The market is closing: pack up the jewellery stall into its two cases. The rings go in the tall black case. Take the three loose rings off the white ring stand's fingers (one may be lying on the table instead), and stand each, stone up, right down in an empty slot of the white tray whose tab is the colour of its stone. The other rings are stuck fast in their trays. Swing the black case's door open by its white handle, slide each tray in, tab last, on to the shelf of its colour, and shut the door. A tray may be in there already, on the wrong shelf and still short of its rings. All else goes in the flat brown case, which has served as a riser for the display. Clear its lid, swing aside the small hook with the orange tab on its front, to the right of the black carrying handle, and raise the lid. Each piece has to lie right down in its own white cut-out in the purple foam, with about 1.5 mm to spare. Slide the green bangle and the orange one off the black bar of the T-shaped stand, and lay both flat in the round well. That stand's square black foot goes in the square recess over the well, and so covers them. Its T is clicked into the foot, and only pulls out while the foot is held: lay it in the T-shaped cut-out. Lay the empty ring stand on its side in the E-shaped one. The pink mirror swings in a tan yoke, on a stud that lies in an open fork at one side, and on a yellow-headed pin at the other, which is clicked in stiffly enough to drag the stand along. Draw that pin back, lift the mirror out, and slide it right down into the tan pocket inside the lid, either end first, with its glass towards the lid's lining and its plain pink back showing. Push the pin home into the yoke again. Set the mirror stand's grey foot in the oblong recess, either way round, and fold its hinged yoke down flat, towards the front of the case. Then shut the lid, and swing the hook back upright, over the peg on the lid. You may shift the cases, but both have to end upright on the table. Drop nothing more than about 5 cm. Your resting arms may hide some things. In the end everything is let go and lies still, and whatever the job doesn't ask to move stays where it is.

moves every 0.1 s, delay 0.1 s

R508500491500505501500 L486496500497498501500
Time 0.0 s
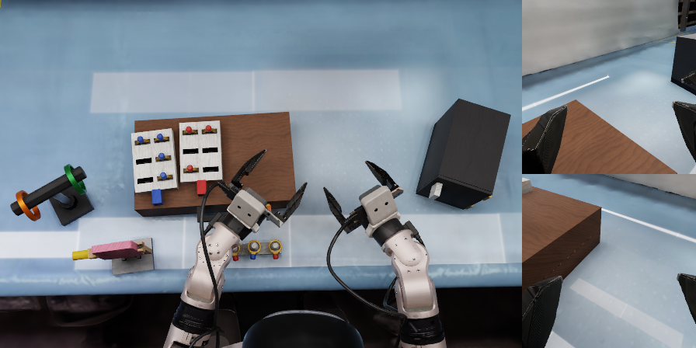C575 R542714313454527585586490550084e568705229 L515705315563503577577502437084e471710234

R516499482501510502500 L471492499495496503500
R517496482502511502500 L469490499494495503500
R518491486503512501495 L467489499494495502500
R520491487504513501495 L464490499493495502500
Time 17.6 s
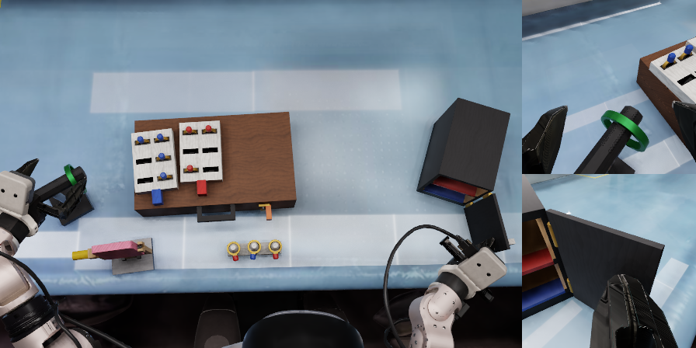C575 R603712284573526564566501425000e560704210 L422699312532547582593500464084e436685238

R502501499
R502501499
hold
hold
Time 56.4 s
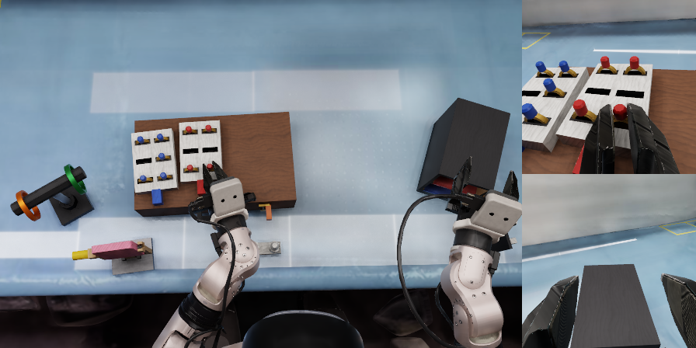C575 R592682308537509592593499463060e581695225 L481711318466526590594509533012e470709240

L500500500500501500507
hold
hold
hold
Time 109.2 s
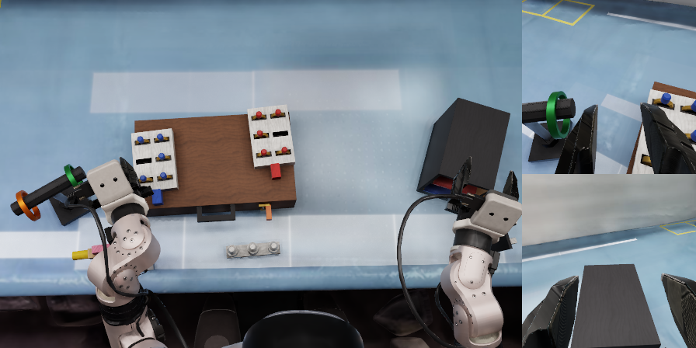C575 R592682308537509593593499463060e581695225 L441699314460546579589500545033e454702246

L489498498500498499500
L490498498
L491498498
L491498498
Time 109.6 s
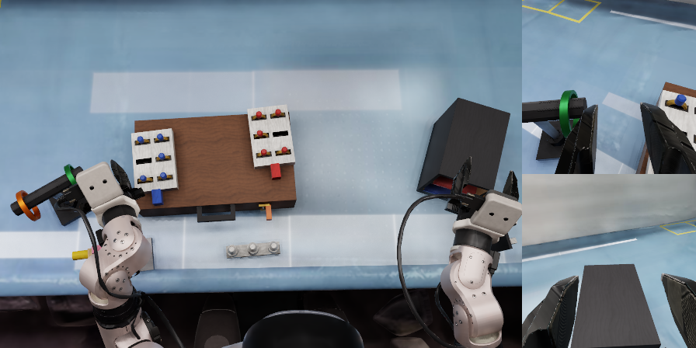C575 R592682308537509593593499463060e581695225 L438699313459547578588500547033e453702245

L492499499500499500500
L494498499
L496497500
L497497500
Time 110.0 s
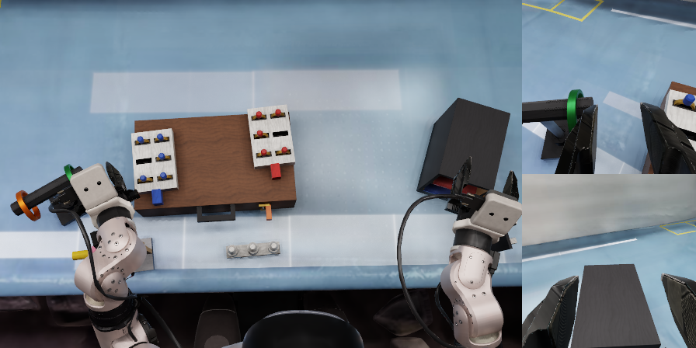C575 R592682308537509593593499463060e581695225 L436699313458548577588500548033e452702244

L498497501
L498497501
L498497501
L499498501
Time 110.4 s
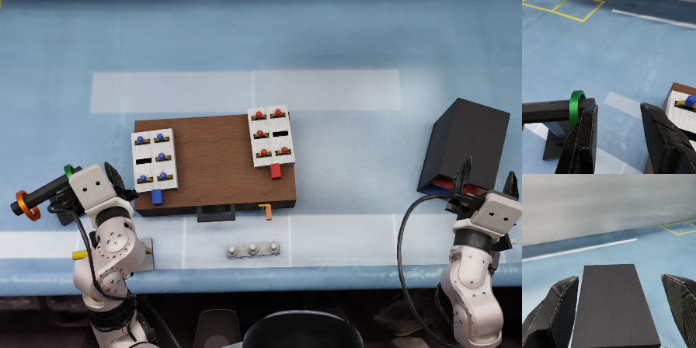C575 R592682308537509593593499463060e581695225 L436699313458547577588500548033e452701244

L500498501
hold
hold
hold
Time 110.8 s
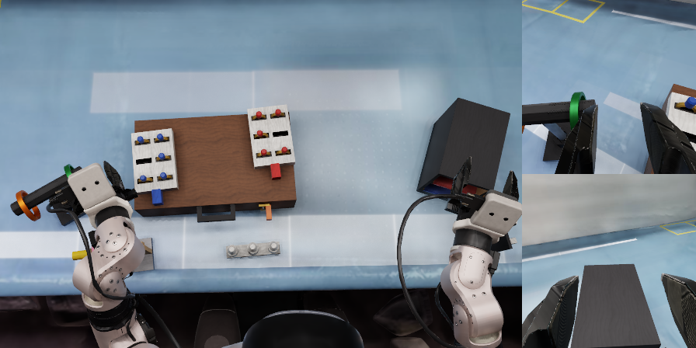C575 R592682308537509593593499463060e581695225 L436699313458547578588500548033e451701244

hold
R498502501500499501500e499501501
R490507505499498503500e498502504
R479515510497496507500e496505510
R465522515495494510500e494507516
R452528516492492512500e492509521
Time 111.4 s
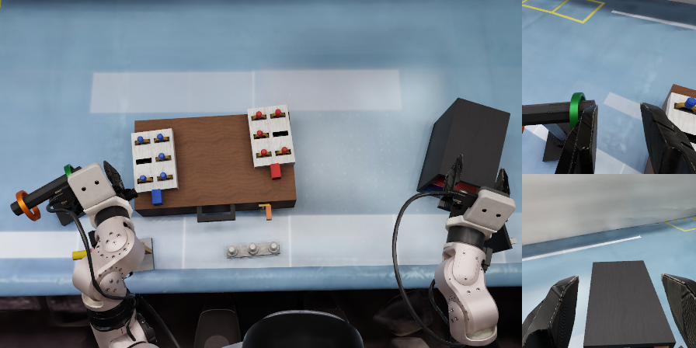C575 R588685311534511593594503466060e580696227 L436699313458547578588500548033e451701244

R440532516489490511500e490509525
R430533513487487510500e488508528
R423533509486485507500e486507529
R419531503485483504500e485505530
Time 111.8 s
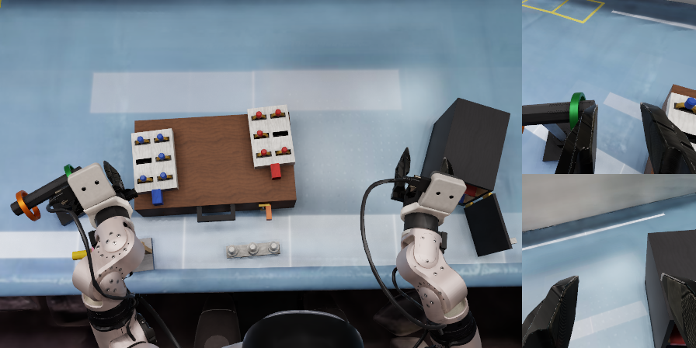C575 R568693316521524595596512476060e577699236 L436699313458547578588500548033e451701244

R419529496485482500500e484503530
R423525489486481497500e484501528
R430522484488482494500e484500526
R440518482490484492500e485498523
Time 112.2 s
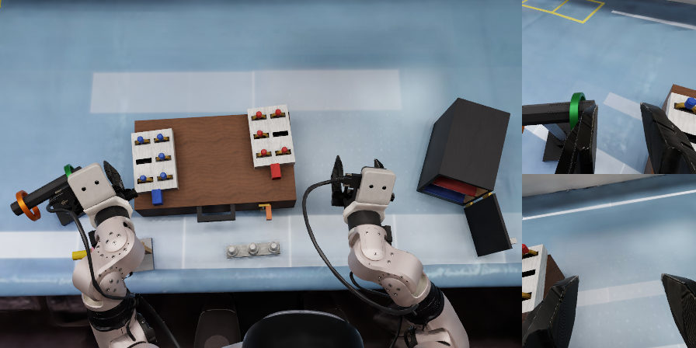C575 R542700316502538593599510494060e572699247 L436699313458547578588500548033e451701244

R452515482492486491500e487498520
R464512484494489492500e490498514
R477508489497492495500e493499509
R487504494498495498500e497499504
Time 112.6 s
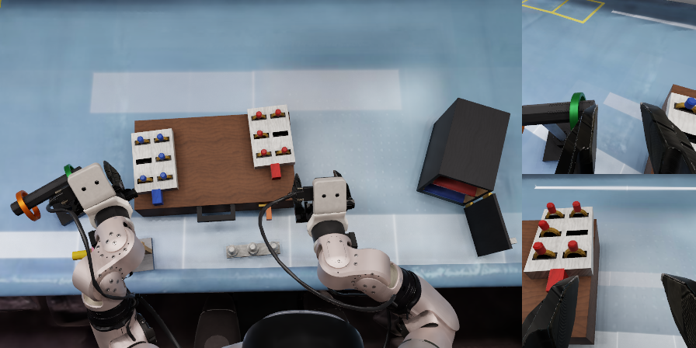C575 R526705311492546589600500509060e568699253 L436699313458547578588500548033e451701244

R494501497
R496499499
R497499500
R497499500
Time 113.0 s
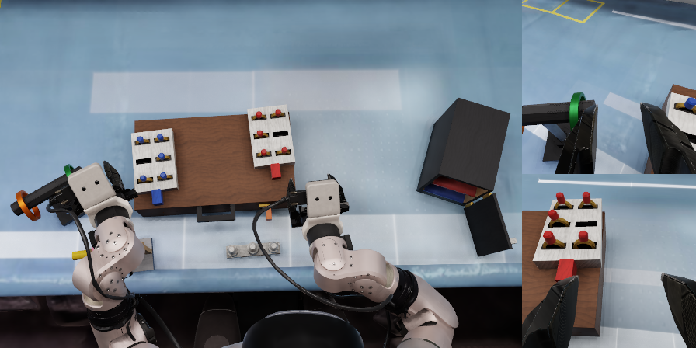C575 R525705310491547588599500510060e568699254 L436699313458547578588500548033e451701244

R497499500
R497499500
R498499500
hold
hold
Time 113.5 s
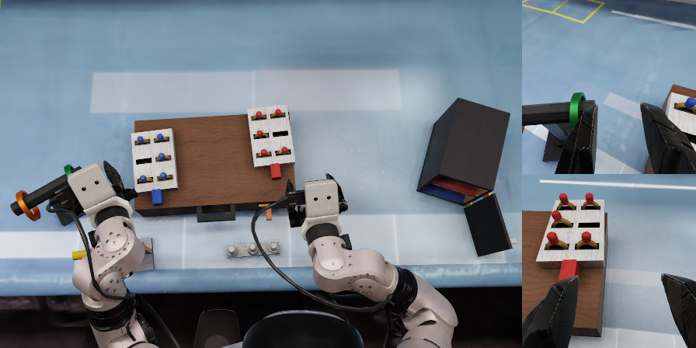C575 R524705310490547588599500511060e567699254 L436699313458547578588500548033e451701244

R490506499500500500486
R482511499500500500486
R479512500501501499492
R489507501
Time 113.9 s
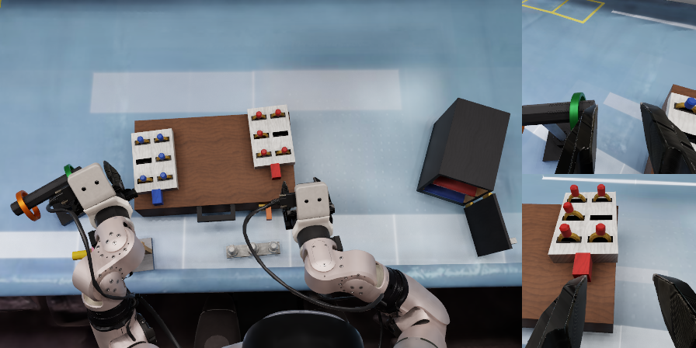C575 R520708309489548587599500512047e564700254 L436699313458547578588500548033e451701244

R491506501502501499486
R492505501501501500486
R491505501501501500492
R491505500e489507495
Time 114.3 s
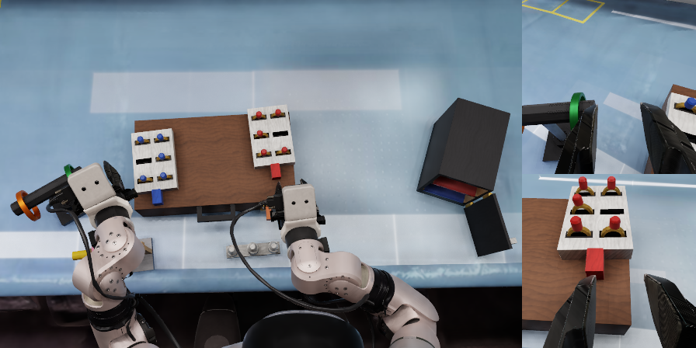C575 R516710309491548587599499511034e561702254 L436699313458547578588500548033e451701244

R492504500e489507494
R493503500
R496503502
R494504501
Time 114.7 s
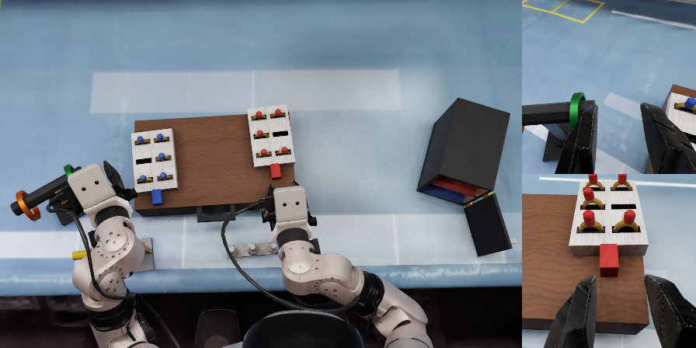C575 R514712309491547588599499511034e557703253 L436699313458547578588500548033e451701244

R495503500
R497500500
hold
hold
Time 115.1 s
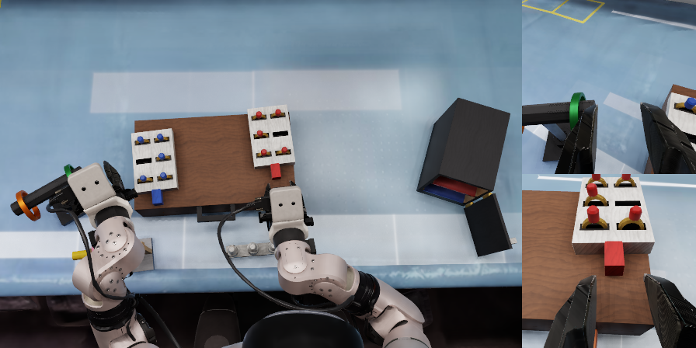C575 R512713309491547588599498511034e556703253 L436699313458547578588500548033e451701244

R497501505501499501500
R495503510
R496503510
R498504510
R499503509
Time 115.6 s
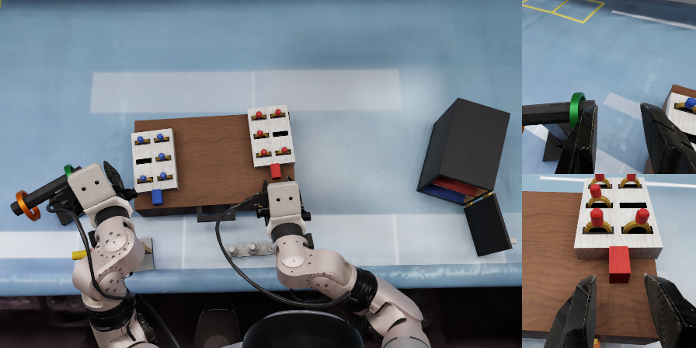C575 R511715312490547587599499512034e556703254 L436699313458547578588500548033e451701244

R499503510
R499501508
R499501508
R499501508
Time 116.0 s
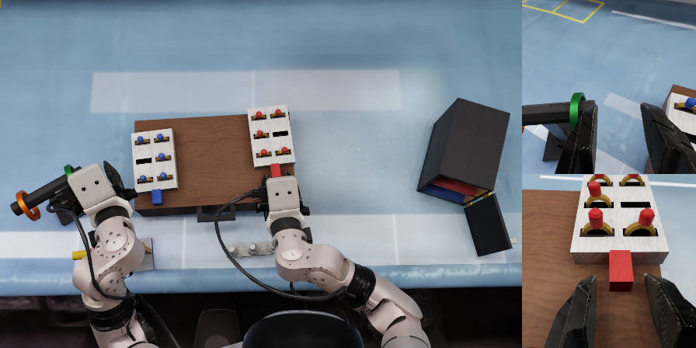C575 R511716314490548587599499512034e555703255 L436699313458547578588500548033e451701244

R499501509
R499500507
R499499505501500501466
R500498503501500501466
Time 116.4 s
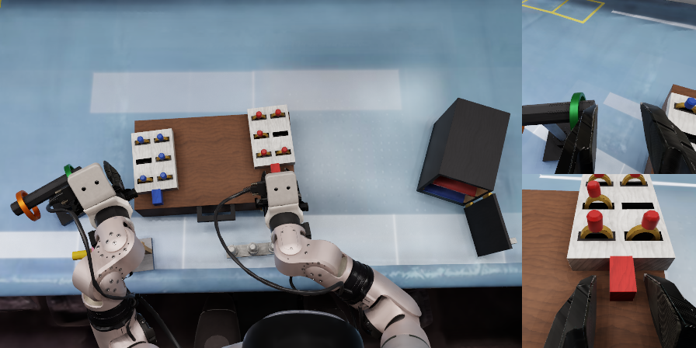C575 R511717317490548587599499512027e555702256 L436699313458547578588500548033e451701244

R500498502501500501480
R500497501501500501485
R500497501501500501485
R500498501501500501485
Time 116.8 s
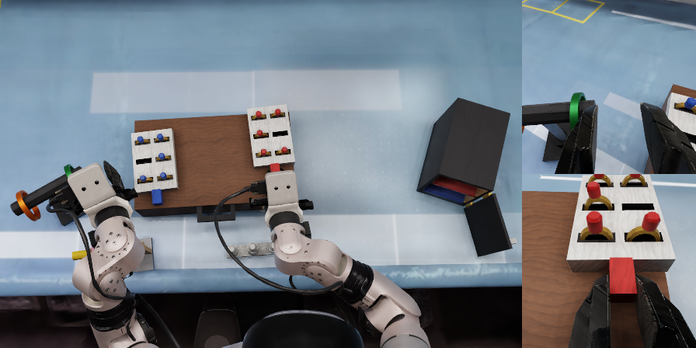C575 R511717317490548587599499512016e555702256 L436699313458547578588500548033e451701244

R501498501
R501498501
R501498501
hold
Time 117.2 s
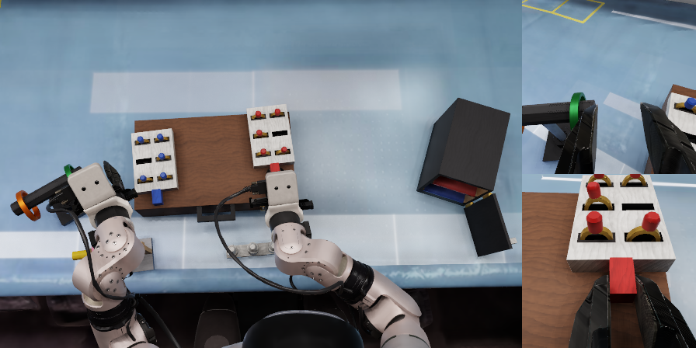C575 R511717317489547588599500512016e555702256 L436699313458547578588500548033e451701244

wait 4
R500489500
R501477500
R513478492499503500490
R525486484499506500490
R531492481499508500490
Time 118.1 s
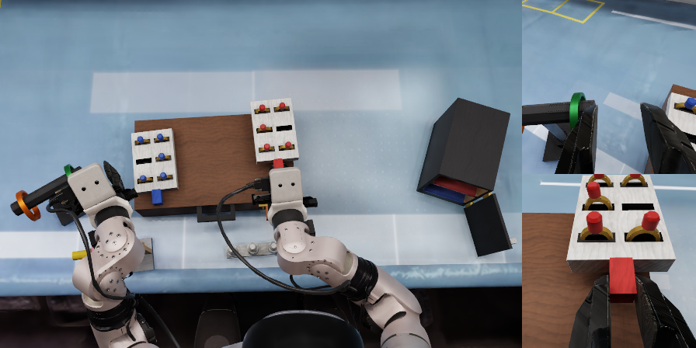C575 R513711316492546588600500509016e556701256 L436699313458547578588500548033e451701244

R532497481499506500490
R533501481499504500490
R536505481499503500490
R522502487e515503478
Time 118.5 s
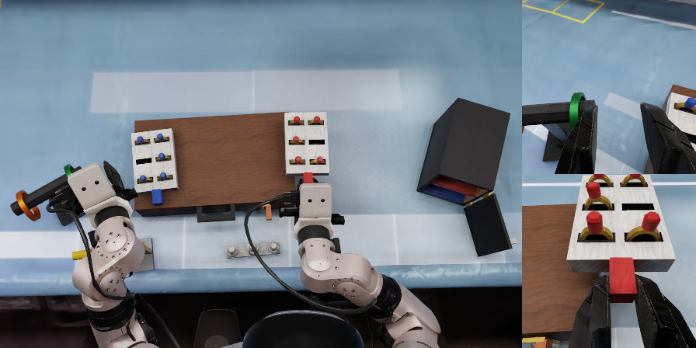C575 R526710310500547588600499500016e563703249 L436699313458547578588500548033e451701244

R520504487e516501475
R524507484
R535510481501501498490
R521503488
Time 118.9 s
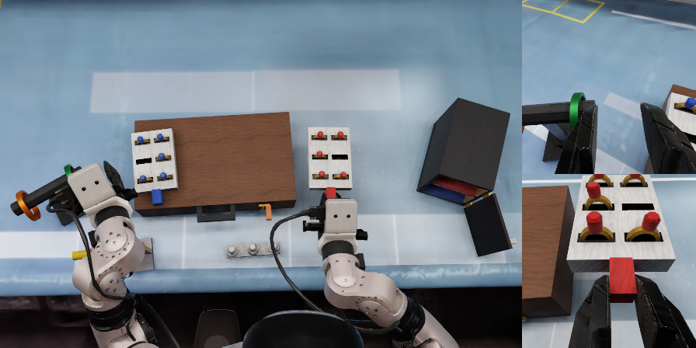C575 R536714304501548588600499499016e571702239 L436699313458547578588500548033e451701244

R518503485
R520506479501499501490
R526510473
R522505473502497502490
